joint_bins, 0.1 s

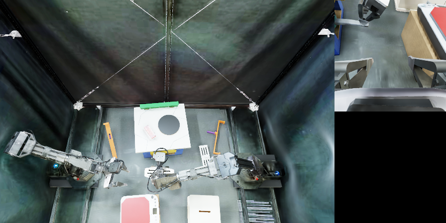R joints 10 37 -20 -29 81 111, 6 34 66, 49 -4 -87, 6 100 -1, 39. L joints -12 -41 75 4 1 -15, -55 210 113, -17 -79 -59, -98 10 16, 61. Camera -223 18 1238, 45 -2 -90, 0 -100 2

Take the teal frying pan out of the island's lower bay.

128 128 128 128 128 128 160 128 128 128 128 128 128 255
